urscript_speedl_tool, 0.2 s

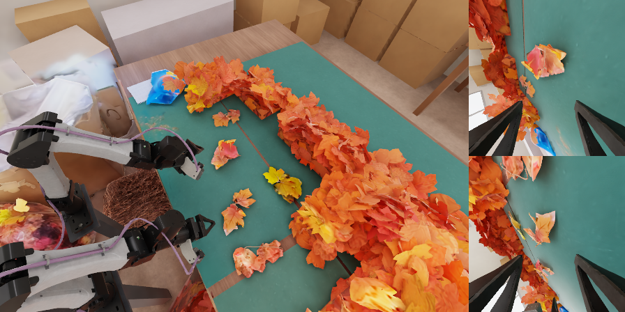R -103 748 194, 64 67 37, -69 72 -11, 70. L -151 727 464, 52 68 51, -50 73 -46, 70. Camera 838, 0 84 54, 100 0 0

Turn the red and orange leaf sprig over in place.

halt
